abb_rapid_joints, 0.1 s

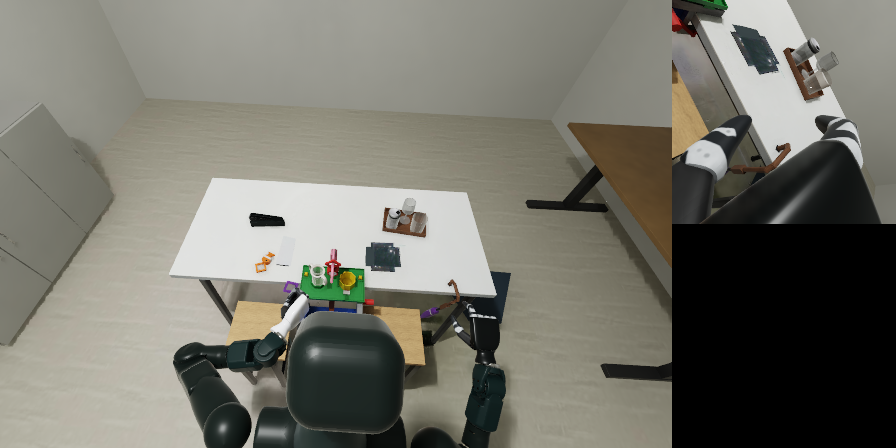R joints 3 -29 -34 -25 -39 -4 14, 393 -379 205, 84 39 -38, 53 -43 73, 51, tips 10 62 189, 26 129 188, 7 87 132, -14 98 127, -34 112 121. L joints -37 43 -61 -45 126 -12 -49, 418 167 148, 86 26 -45, 42 -86 29, 23, tips 11 102 182, 1 133 194, 15 94 146, 37 102 140, 57 114 132. Camera -41 1 1134, 62 4 -78, 10 -99 2
T_ROB_R: MoveAbsJ [2.8,-29.0,-34.1,-25.2,-39.4,-3.8,13.5], vmax, fine, tool0;
T_ROB_R: g_MoveTo 50.7;
T_ROB_R: Set_thumb [10.0,62.2,189.4];
T_ROB_R: Set_index [25.9,129.1,187.9];
T_ROB_R: Set_middle [7.1,87.2,131.5];
T_ROB_R: Set_ring [-14.5,98.2,126.8];
T_ROB_R: Set_little [-33.7,112.3,121.1];
T_ROB_L: MoveAbsJ [-37.4,42.8,-61.4,-45.0,125.5,-11.8,-49.1], vmax, fine, tool0;
T_ROB_L: g_MoveTo 22.6;
T_ROB_L: Set_thumb [10.6,101.7,182.4];
T_ROB_L: Set_index [1.1,133.1,194.5];
T_ROB_L: Set_middle [15.2,93.6,145.7];
T_ROB_L: Set_ring [37.0,102.3,139.8];
T_ROB_L: Set_little [57.2,113.7,131.5];

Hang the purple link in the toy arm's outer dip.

T_ROB_R: MoveAbsJ [3.0,-29.2,-34.0,-25.0,-39.5,-3.9,13.7], vmax, fine, tool0;
T_ROB_R: g_MoveTo 54.3;
T_ROB_R: Set_thumb [10.0,62.3,189.4];
T_ROB_R: Set_index [25.8,128.6,187.9];
T_ROB_L: MoveAbsJ [-39.8,40.7,-70.3,-45.5,134.9,-14.1,-49.0], vmax, fine, tool0;
T_ROB_L: g_MoveTo 3.6;
T_ROB_L: Set_thumb [10.6,101.5,182.5];
T_ROB_L: Set_index [1.1,133.4,194.5];
